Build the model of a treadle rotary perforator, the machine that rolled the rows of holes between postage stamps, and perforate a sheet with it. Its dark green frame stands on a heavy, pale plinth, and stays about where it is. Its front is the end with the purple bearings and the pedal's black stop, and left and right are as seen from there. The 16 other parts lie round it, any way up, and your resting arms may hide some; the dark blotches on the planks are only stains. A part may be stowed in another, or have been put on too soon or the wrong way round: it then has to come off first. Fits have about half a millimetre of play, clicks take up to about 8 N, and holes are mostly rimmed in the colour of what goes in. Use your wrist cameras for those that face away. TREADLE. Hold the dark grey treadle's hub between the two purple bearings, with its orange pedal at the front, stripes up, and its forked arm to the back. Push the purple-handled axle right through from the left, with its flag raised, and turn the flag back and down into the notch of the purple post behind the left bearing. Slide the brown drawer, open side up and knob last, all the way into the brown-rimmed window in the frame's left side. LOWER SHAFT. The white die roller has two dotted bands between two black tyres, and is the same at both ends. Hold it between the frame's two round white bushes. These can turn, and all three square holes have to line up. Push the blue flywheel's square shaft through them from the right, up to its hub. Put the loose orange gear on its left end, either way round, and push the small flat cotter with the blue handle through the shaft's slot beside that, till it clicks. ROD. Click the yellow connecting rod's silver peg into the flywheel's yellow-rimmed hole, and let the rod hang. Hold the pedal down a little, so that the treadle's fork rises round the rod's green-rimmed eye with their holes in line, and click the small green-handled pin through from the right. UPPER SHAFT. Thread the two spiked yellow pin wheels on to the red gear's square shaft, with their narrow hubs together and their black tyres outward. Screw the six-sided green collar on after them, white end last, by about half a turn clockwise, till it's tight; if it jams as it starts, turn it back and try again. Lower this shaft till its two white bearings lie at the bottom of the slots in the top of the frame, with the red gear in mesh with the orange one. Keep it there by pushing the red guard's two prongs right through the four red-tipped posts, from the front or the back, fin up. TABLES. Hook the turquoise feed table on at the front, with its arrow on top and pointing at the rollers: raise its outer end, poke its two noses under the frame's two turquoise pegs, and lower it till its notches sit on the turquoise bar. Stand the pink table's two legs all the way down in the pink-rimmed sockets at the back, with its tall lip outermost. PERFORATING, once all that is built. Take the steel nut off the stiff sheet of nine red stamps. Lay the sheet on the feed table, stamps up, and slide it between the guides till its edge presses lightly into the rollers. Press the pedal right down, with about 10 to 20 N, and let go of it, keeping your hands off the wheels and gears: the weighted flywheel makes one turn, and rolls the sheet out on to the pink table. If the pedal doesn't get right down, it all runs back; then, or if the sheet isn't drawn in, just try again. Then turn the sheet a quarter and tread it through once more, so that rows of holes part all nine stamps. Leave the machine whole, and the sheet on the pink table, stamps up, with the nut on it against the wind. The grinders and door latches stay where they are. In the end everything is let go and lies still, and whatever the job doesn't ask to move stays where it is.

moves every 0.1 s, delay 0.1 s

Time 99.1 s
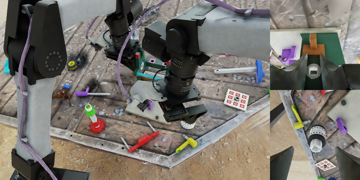C551 R527617319491599491471507596078 L490621368501600498539501592023

R513504507509505492500 L491501503502499503500
R507502504507503495500 L491500503502499503500
R504499501505501497500 L492499504502499503500
R503498500504501498500 L493499504
R502497500504501499500 L493499504
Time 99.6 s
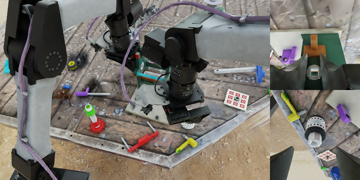C551 R531619320501600497477503597078 L490622368501600498539502592023

R502497500503501499500 L493498503
R502497499503500499500 L494499502
R501497499503500499500 L496499501
R501497500 L497498501
R500497500 L500496501
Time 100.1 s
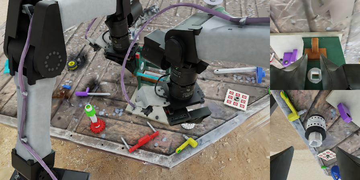C551 R532619320502600499477502597078 L489622368498600499539502592023

R501498500 L502496501
L502496501
L502496501
L502496501
L502496501
L502496501
L502496500
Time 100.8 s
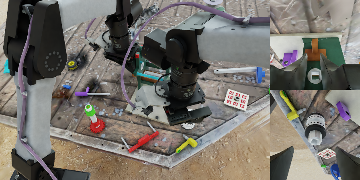C551 R532619320502600500477500597078 L489622368497600499539502592023

L502497501
L501498501
L501499501
hold
hold
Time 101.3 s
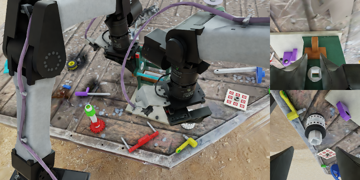C551 R532619320502600500477500597078 L489622368498600499539501592023

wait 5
R499503500
R499506500
R500518500498500499500
R501528499497500498500
R502532498496500497500
R502533497496500497500
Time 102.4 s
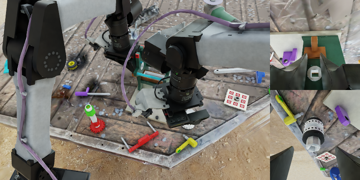C551 R531623321501600502477498597078 L489622368499600499539501592023

R502530497496500497500
R503527497496500497500
R502521497496500497500
R502518497496500497500
R501509499498500499500
